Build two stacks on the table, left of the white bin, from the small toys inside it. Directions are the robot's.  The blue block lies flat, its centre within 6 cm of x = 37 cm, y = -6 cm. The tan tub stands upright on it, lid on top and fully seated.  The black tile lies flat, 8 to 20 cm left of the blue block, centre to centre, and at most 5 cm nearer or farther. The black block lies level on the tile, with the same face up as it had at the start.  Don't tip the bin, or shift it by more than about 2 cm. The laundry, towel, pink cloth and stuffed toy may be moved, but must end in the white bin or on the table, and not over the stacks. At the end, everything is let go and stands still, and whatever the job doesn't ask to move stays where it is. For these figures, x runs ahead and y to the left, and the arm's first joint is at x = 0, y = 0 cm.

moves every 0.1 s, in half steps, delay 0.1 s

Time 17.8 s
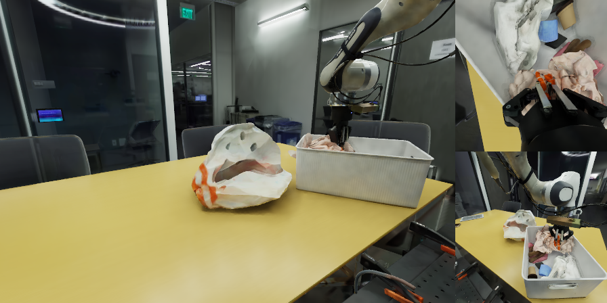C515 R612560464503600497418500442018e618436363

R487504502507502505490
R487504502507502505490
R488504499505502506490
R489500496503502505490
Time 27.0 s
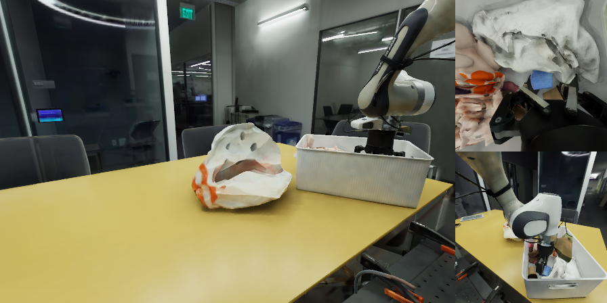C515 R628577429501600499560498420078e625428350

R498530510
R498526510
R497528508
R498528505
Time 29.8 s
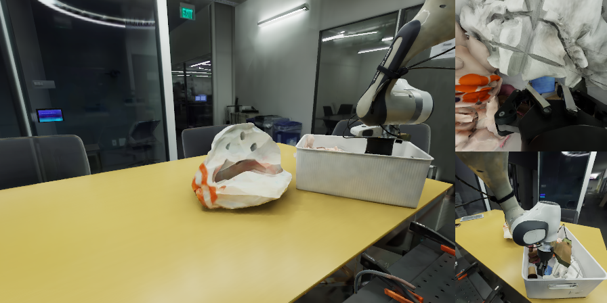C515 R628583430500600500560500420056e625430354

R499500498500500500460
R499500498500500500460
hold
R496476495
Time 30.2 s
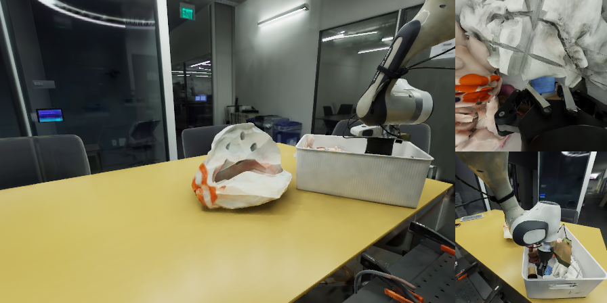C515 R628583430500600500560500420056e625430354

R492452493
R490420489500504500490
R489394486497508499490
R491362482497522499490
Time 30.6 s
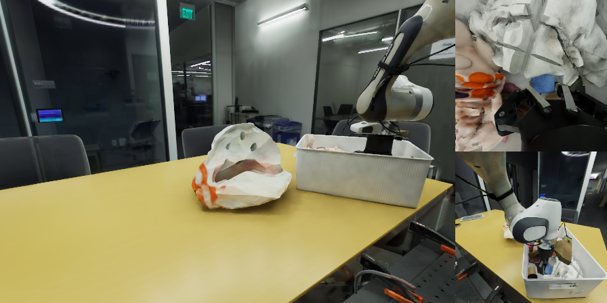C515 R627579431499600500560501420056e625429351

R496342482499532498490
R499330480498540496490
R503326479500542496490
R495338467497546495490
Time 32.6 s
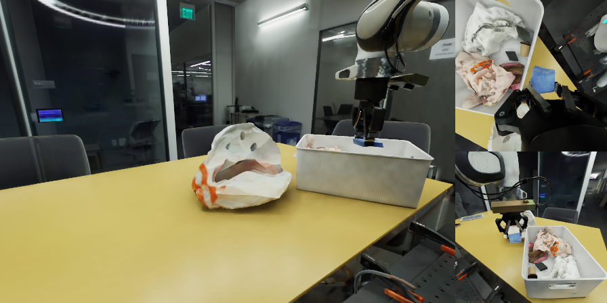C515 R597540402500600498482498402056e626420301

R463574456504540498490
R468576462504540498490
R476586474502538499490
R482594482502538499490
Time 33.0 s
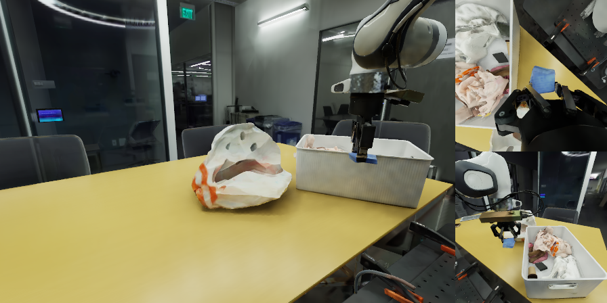C515 R591550396500600499465500406056e624420303

R487602486500538500490
R491578491500528500490
R498580496500526500490
R504584505502528499490
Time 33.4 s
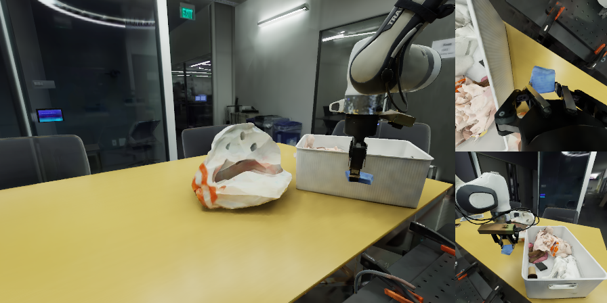C515 R588562393500600499451499413056e621420314

R507590505502528499490
R508578503501522497490
R507572501499518498490
R504564503501514497490
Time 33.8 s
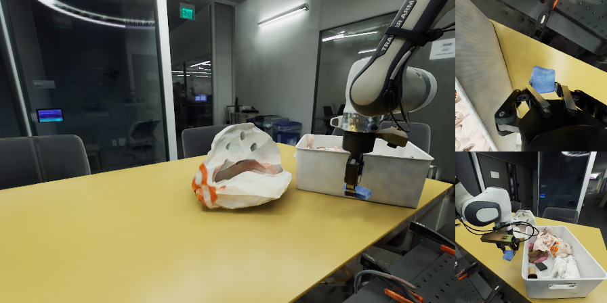C515 R589573394499600500440499420056e619421326

R503556505501512497490
R501548506502510499490
R502536508500508500490
R504530509
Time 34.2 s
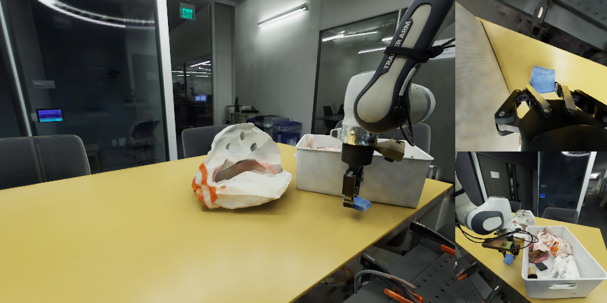C515 R589581393499600500436499423056e618423336

R504526509
R506524508
R505524506
R504526505
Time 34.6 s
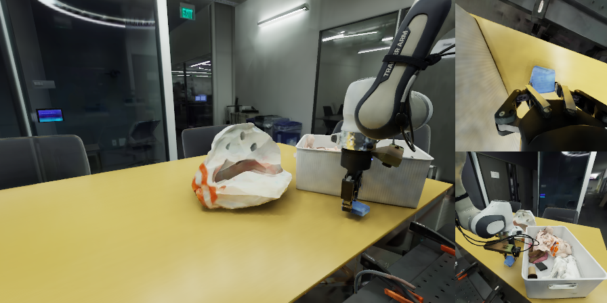C515 R589584394499600499435499424055e618425341

R502526504
R499520503
R499514503
R499508503
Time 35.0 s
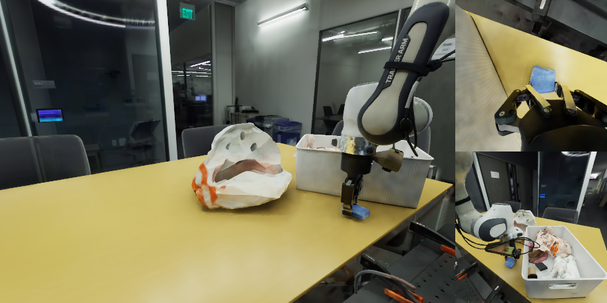C515 R589587394499600499435498424055e618426345

R499504503
hold
hold
hold
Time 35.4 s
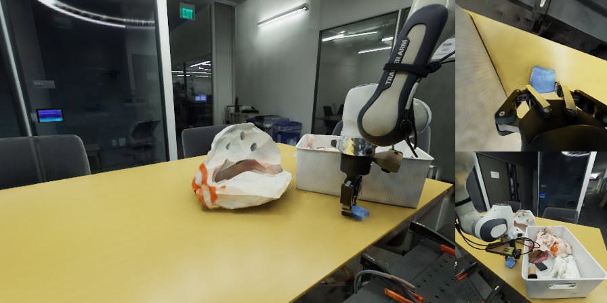C515 R589587394499600499435499424055e618426346

hold
hold
hold
hold
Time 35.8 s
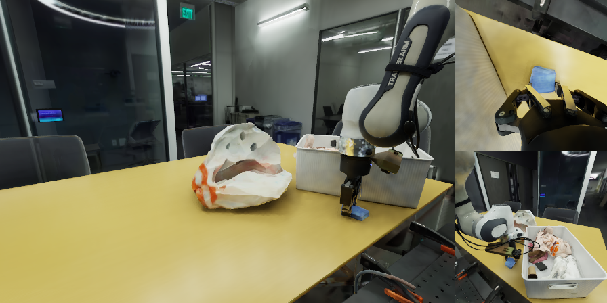C515 R589588394500600500435500424055e618427346

R500500500500498500519
R500498500500498500519
R500498500500500500519
R500498500500500500512
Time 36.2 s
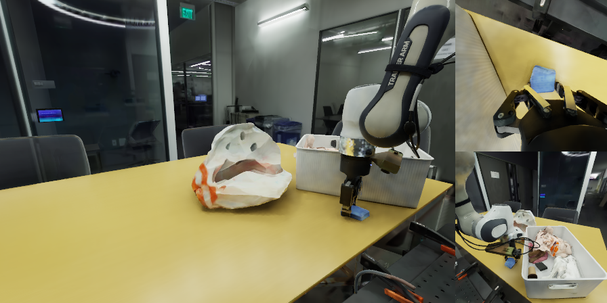C515 R589588394500600500435500424067e618426346

R500452500497498499500
R500406500496496500500
R510364497493494499500
R524334495493494499500
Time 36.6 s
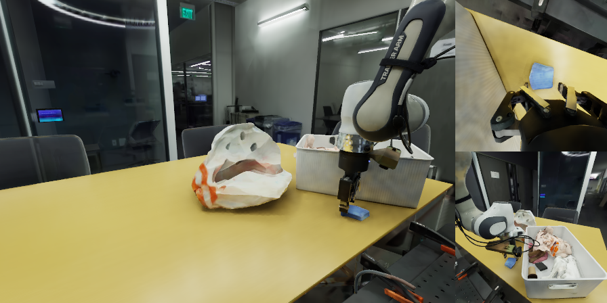C515 R588583395498600498435497424074e618425341

R547326486488490499479
R563330479483488502479
R582344476479486503482
R592356478474484506492
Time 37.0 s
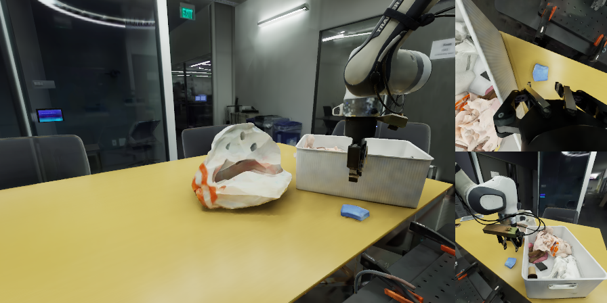C515 R593561396500600492438494422057e620420317

R596370492470484508500
R597380509469482508500
R585406530470482508500
R575430546469482506500
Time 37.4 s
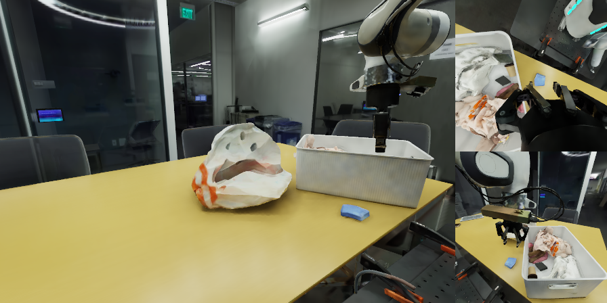C515 R608541397499598480444483419053e624420307

R564450556469484506500
R541474543475486503500
R532488553476488505500
R531492560475486503500
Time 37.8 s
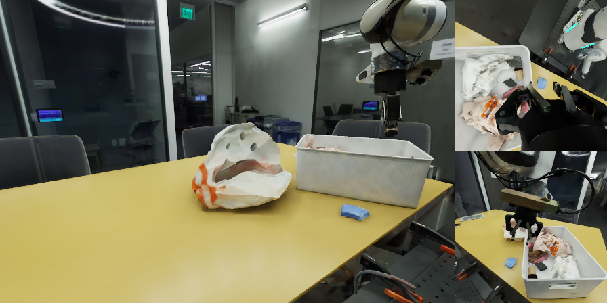C515 R618534405499596471449475418053e625420316

R536490574473486504500
R528490558478488506500
R526510559478490506500
R526528559478488506500
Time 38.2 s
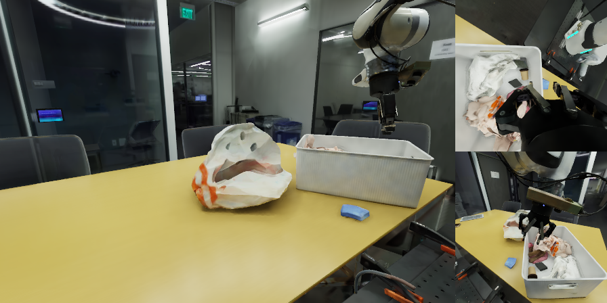C515 R622534414500593464453468418053e626421330

R527538560476488505500
R519558540480490505500
R511574519485492505500
R505582497489494505500
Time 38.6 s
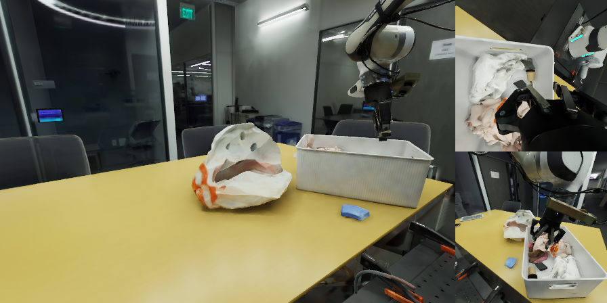C515 R626541422501590457456462419053e627425344

R500558496495496504500
R497558490498496505500
R497564484500496504500
R496572478500496504500
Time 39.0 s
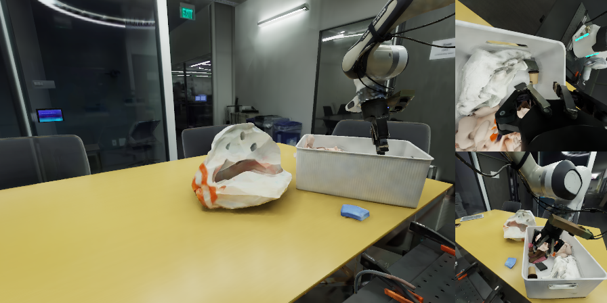C515 R627554422501589454456459420053e627429352

R497562475
R496556478
R495546480
R494540483
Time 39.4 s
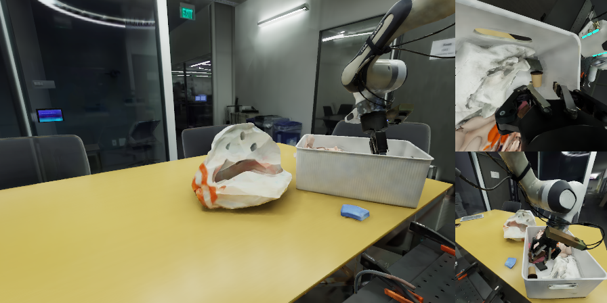C515 R626563420501588453457458420053e627431355

R495534485
R495530485
R496524487
R494520487
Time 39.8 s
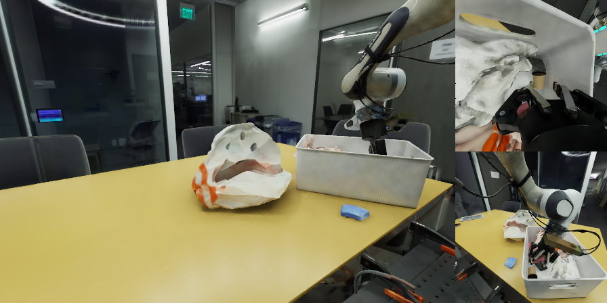C515 R626568419501588453457458420053e627433358

R494516487
R494516487
R494516487
R495512489
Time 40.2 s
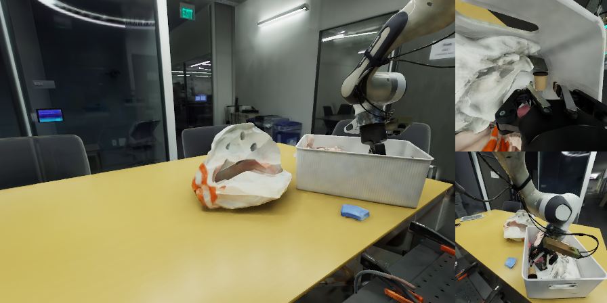C515 R626572418501588453457458420053e627433359

R495506489
R496500491
R496498491
R496498491
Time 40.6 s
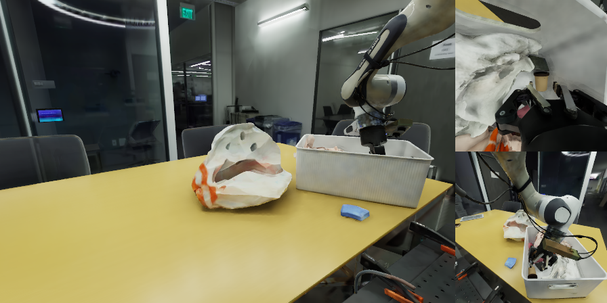C515 R626573418501588453457458420053e627434360

R496496491
R496496491
R495496494
R496494495
R496492497
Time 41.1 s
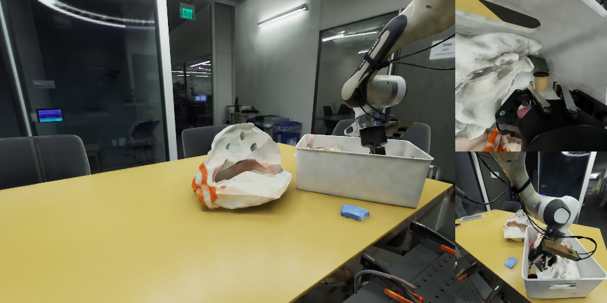C515 R626574417501588453458458420053e627434360

R496492497
R497494499
R497496499
hold
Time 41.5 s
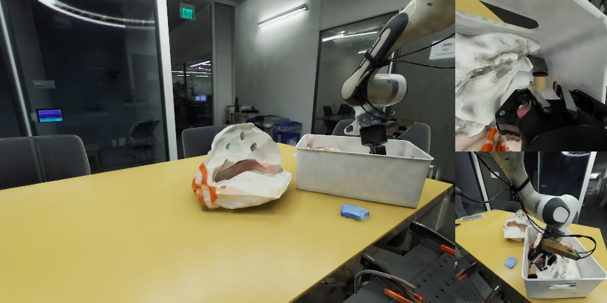C515 R626573417501589454459458419053e627433359

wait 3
R496508497
R496512495
R495514494
R495516494
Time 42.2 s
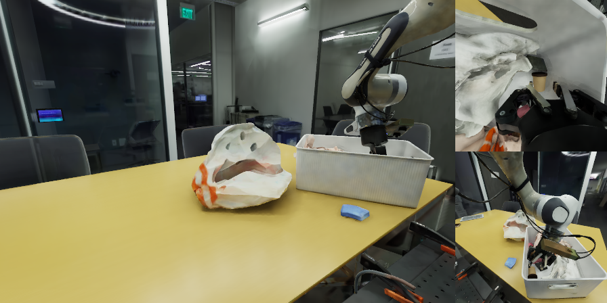C515 R625573416501589454459458419053e627433359

R494520496
R495518498
R496522500
R495526498
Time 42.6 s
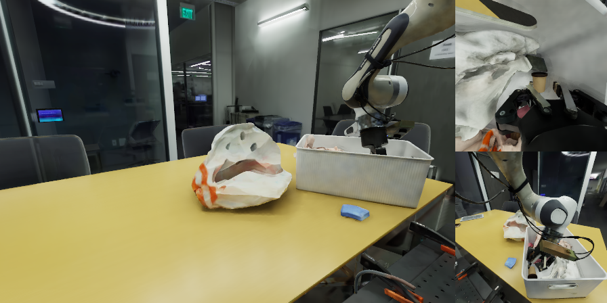C515 R625574415501589454459458419053e627433359

R495526498
R495530498
R496532497
R496530497
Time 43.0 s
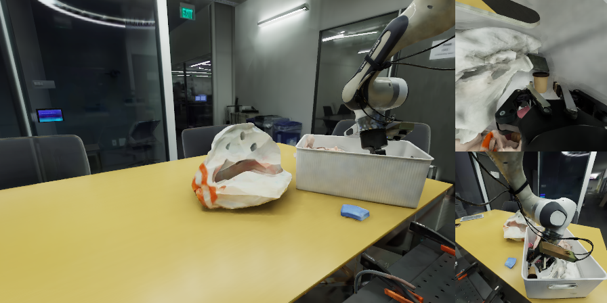C515 R625576415501589454459459419053e627434359

R497530499
R497530499
R497526499
R497526499
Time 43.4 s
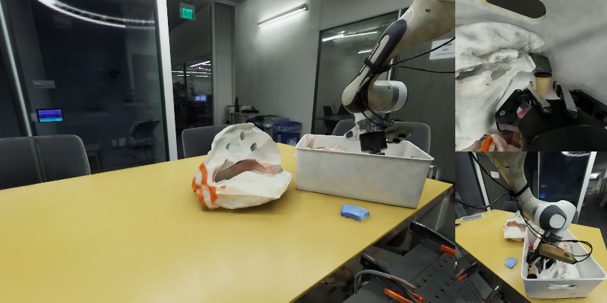C515 R625578415501589454459459419053e627435361

R497526499
R497526499
R497526499
R498522501
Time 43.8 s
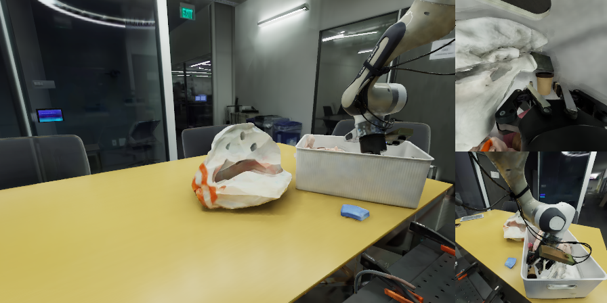C515 R625580415501589454459459419053e627435362

R498520501
R498516501
R498516501
R498514501
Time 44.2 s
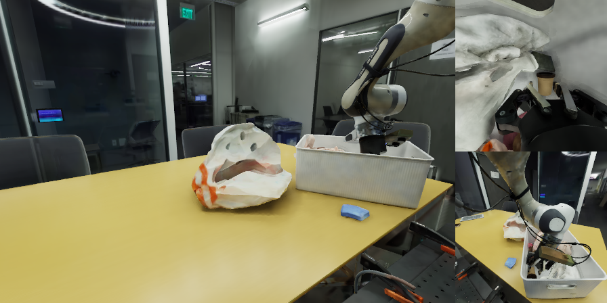C515 R625581415501589454459459419053e627436362

R498514501
R498514501
R498514501
R498512501
R499506503
R500500504
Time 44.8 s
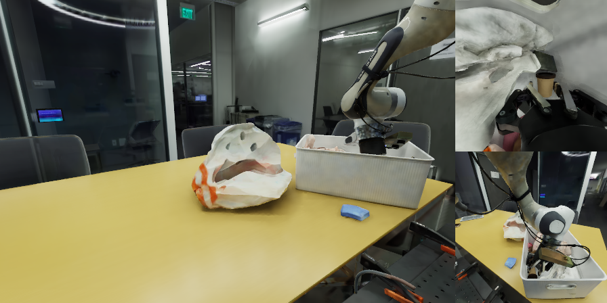C515 R625583415500588453459457419053e627437364

R500500500
hold
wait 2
R503500505507502497500
R506498513514504493500
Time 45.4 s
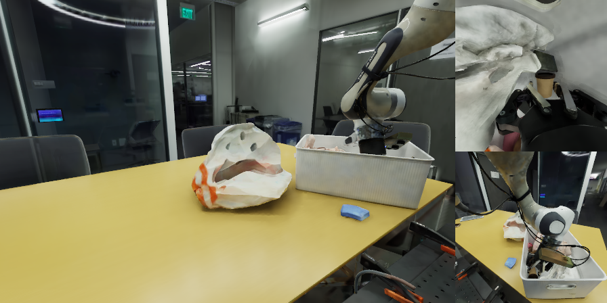C515 R625583415500588453459458419053e627437364

R510500517522504490500
R513500523529502486500
R514500515523498487500
R513498509517498490500
